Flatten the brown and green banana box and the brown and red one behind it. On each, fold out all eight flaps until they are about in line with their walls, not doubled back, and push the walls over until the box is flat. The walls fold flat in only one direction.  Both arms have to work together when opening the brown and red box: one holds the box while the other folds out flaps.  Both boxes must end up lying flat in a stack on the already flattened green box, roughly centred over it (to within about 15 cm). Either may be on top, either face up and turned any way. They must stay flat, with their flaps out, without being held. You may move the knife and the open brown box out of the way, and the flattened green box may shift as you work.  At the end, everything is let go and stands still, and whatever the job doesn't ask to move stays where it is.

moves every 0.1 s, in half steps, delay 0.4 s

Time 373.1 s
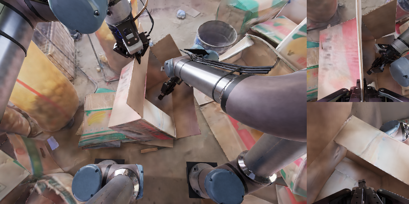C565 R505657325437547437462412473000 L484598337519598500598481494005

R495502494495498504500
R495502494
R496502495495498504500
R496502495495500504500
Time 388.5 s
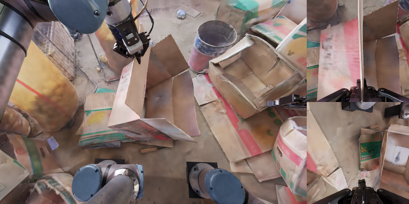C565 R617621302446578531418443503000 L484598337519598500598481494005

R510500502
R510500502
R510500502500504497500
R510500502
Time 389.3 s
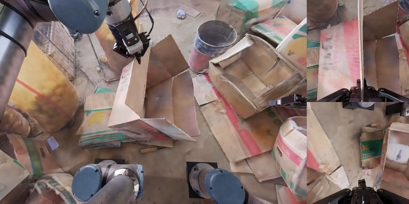C565 R619622303448579533418443504000 L484598337519598500598481494005

R504500499
R504500499
hold
hold
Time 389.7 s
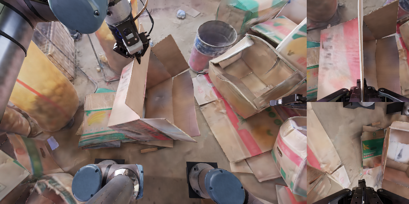C565 R620621303449579534417444505000 L484598337519598500598481494005

hold
hold
hold
hold
hold
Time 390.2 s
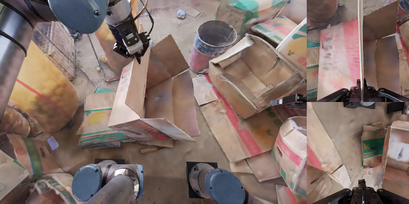C565 R620622303449579534417444505000 L484598337519598500598481494005

L511502501
L521504500500500503496
L534506499
L541506498500500506496
L544508499501500507496
L547508499499500508496
L547508499499500508496
L541508498498500507496
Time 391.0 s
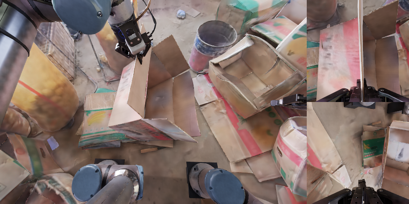C565 R620621303449579534417445505000 L487599337518598500598482494005

L540510497498500507496
L540510497498500507496
L543512497499500508496
L544512499499500508496
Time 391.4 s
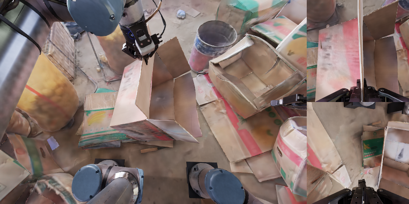C565 R620621303449579534417445505000 L492599336515599500599485494005

L546512497499500508496
L546514497499500508496
L546514497499500508496
L538512498501500507496
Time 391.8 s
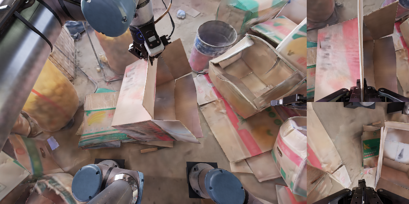C565 R620621303449579534417444505000 L497600336512599500599488494005

L538512498499500508495
L538514498499500508495
L541514498501500510495
L544516499501500510496
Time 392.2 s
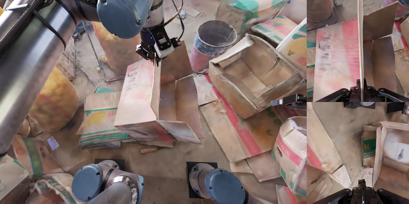C565 R620621303449579534417444505000 L503601336509600500599491494005

L544516499501500510495
L544516499499500511495
L544516499499500511495
L538514498499500508495
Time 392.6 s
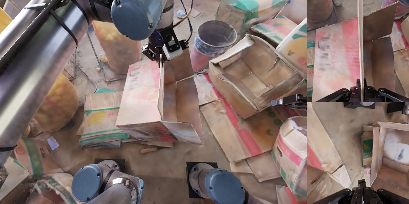C565 R620621303449579534417444505000 L508602335506600501600494494005

L538516498499500508495
L538518498499500508495
L540518497499500511495
L541520498499500511495
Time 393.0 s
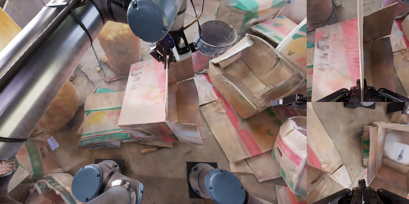C565 R620621303449579534417444505000 L513604335502600501600498494005

L543520497501500513495
L543520497501500513495
L543520497501500513495
L536518498499500511495
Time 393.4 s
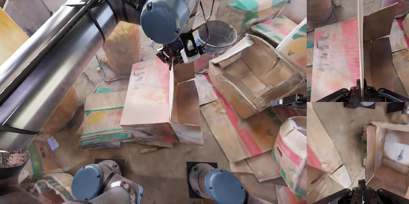C565 R620621303449579534417444505000 L518605335499600501600501494005

L536518498499500511495
L536520498499500511495
L538522498499500511495
L541524498499500511495
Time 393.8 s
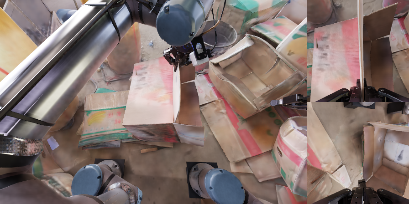C565 R620621303449579534417444505000 L524607334494600502600506494005

L541524498499500511495
L541524498499500511495
L541524498499500511495
L536522498499500511495
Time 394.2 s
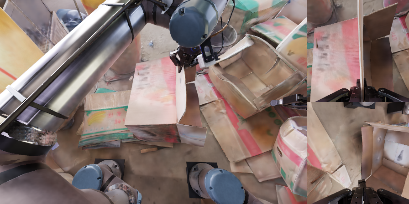C565 R620621303449579534417444505000 L528609334490599502599510494005

L534522497499500511495
L534524497499500511495
L536526498499500511495
L538526498499500511495
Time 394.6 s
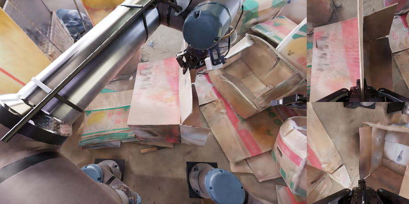C565 R620621303449579534417444505000 L534612334486599502599514494005

L538528498501500513495
L540528497501500513495
L540528497501500513495
L533524498499500511495
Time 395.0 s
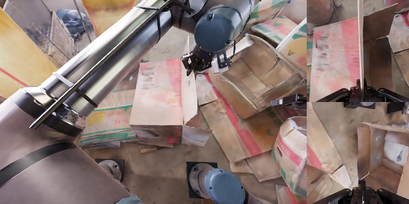C565 R620621303449579534417444505000 L538614334482598502598518494005

L531526499499500511495
L531526499499500511495
L534530499499500511495
L536532498499500511495
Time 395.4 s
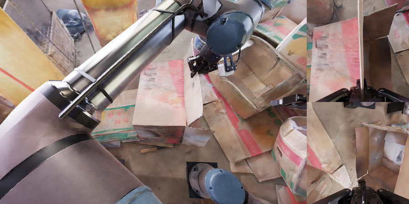C565 R620621303449579534417444505000 L543617333477597502597523494005

L536532498501500513495
L536532498501500513495
L536532498501500513495
L531528499499500511495
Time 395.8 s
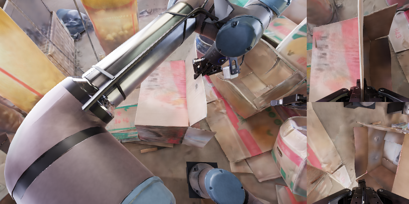C565 R620621303449579534417444505000 L547620333473596503596527494005

L531530499499500511495
L531530499499500511495
L531532499499500511496
L530532498499498511495
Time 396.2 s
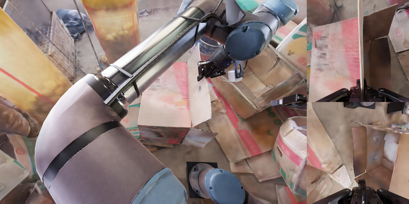C565 R620621303449579534417444505000 L552623333469595503595531494005

L523528499499498508495
L523526499499500508495
L520526498499500508495
L520526498499500508495
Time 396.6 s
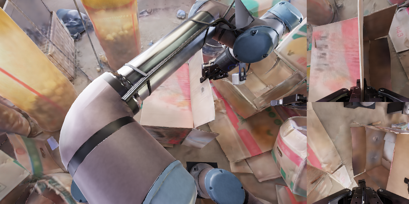C565 R620621303449579534417444505000 L556626333465594503594535494005

L518524500499500508495
L516524500499500508495
L516522500499500508495
L513518499501500507495
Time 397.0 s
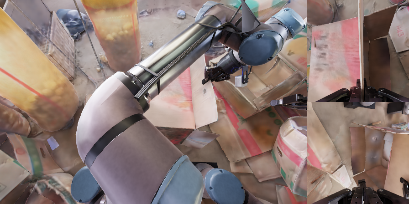C565 R620621303449579534417444505000 L559629332463593503592538494005

L510518499500500506495
L508516501
L508516501500500506495
L508514501
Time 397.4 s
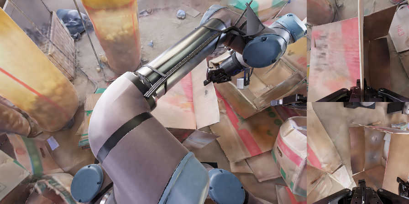C565 R620621303449579534417444505000 L561631332460592503591540494005

L507514502
L506512500
L506512500500500506495
L506510500
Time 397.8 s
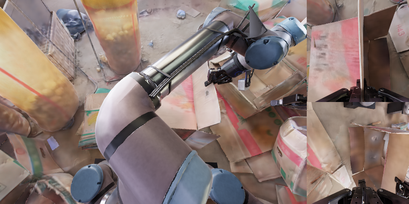C565 R620621303449579534417444505000 L563633332459591503591541494005

L504510502
L503510500
L503508500
L503508500
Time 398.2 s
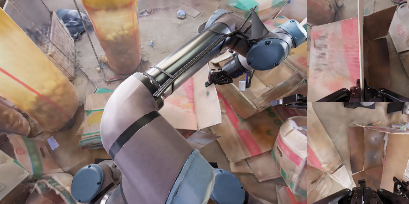C565 R620621303449579534417444505000 L564634332457590503590543494005

L504508502
L506508500500500503495
L506510500
L506508500
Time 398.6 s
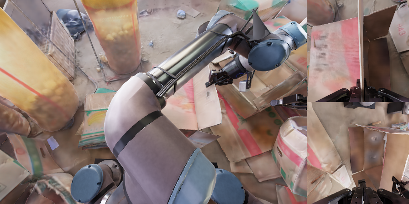C565 R620621303449579534417444505000 L564635332457590503590543494005

L506508500498500504495
L503508500
L503506500
L500506500
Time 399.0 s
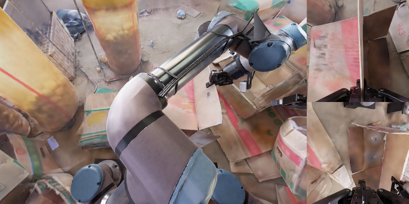C565 R620621303449579534417444505000 L565636332456590503590544494005

L500504500
hold
hold
hold
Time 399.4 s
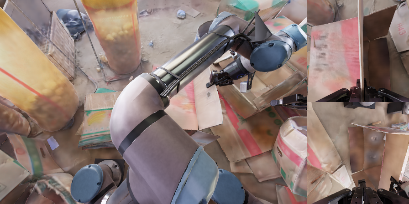C565 R620621303449579534417444505000 L566636332455589503589545494005

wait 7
L498502501501500502535
L498502501501500502535
L498502501501500502535
L498504501500500500535
L500502500500500500522
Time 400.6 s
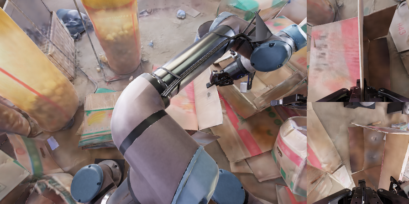C565 R620621303449579534417444505000 L566636332455589503589545494005

L500502500500500500507
hold
hold
hold
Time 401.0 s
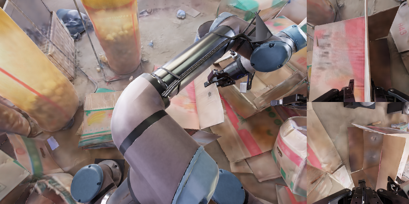C565 R620621303449579534417444505000 L565636332454589503589546494040

hold
hold
hold
hold
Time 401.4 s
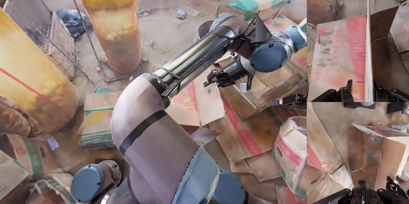C565 R620621303449579534417444505000 L565636332455589503589546494040

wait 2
L506490500
L511478501
L517468498
L520462498
L523458499
L523456499
L523456499
L523458499
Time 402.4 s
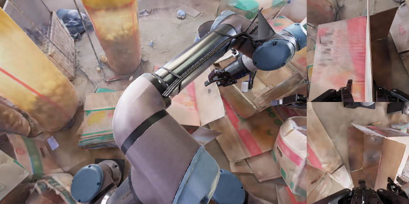C565 R620621303449579534417444505000 L567634332454589503589546494040

L521458500498498494500
L520456501496496490500
L518456503497496484500
L515454505497494481500
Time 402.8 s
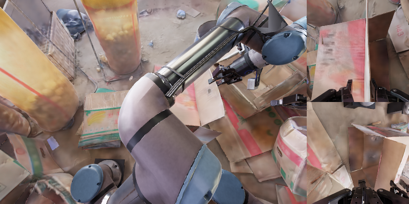C565 R620621303449579534417444505000 L569629332454589503589546494040

L512462505497496484500
L511456506496494477500
L511454509495492473500
L509452511494492466500
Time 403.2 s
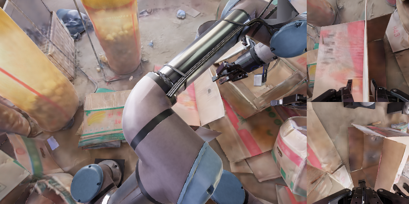C565 R620621303449579534417444505000 L572624332458591502591542495040

L508460509493492471500
L496468514493492471460
L486472517493492471460
L477476523493492471460
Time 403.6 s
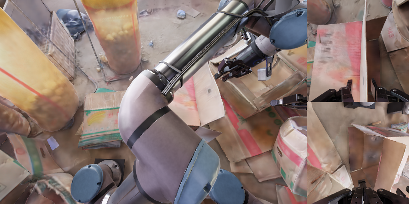C565 R620621303449579534417444505000 L573619333467594499594533497040

L479480518495494476490
L475488520495494483475
L470496518497496487490
L465504520496496490500
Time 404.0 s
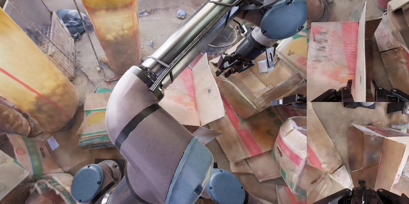C565 R620621303449579534417444505000 L573616335479598495598521499025

L462508520496496493500
L459510520495496494500
L457510521495496494500
L456512520496496495500
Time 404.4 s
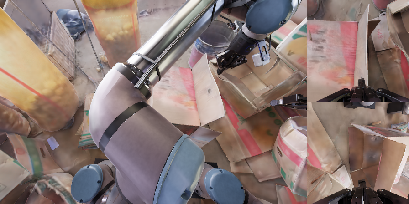C565 R620621303449579534417444505000 L570615337486599492599514501000

L459510520496496495500
L459512520496496495500
L459512520496496495500
L459512520496496495500
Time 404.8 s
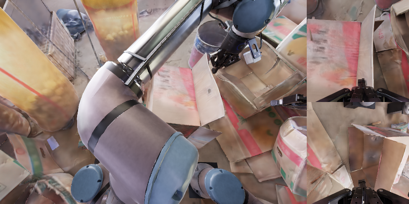C565 R620621303449579534417444505000 L565617339489599490599512503000

L458512518496498495500
L458512518496498495500
L456512520498498494500
L456512520498496494500
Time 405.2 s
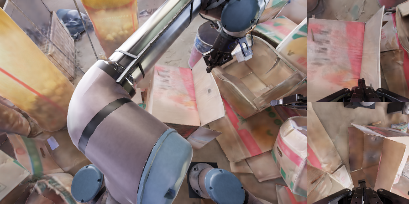C565 R620621303449579534417444505000 L560619342490599488599510504000

L459510520498496494500
L459510520496496495500
L459512520
L459512520497498497500
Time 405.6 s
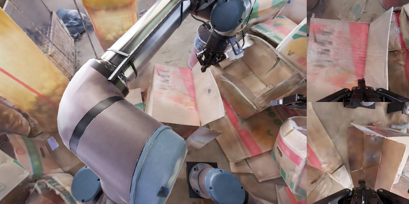C565 R620621303449579534417444505000 L555620344492599486600509505000

L459512520497498497500
L459512520496496495500
L457512521496496495500
L456512520496496495500
